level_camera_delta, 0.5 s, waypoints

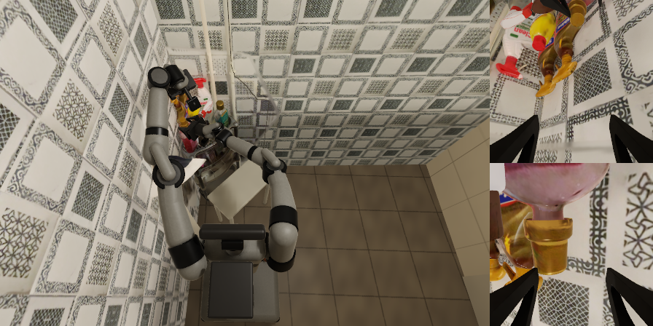R -290 974 726, -84 25 49, -51 -1 -86, 58. L -261 739 711, -30 86 40, -78 2 -62, 59. Camera 1229, 0 88 47, 100 0 0

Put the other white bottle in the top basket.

R587437458501503500511 L500500500500500500501
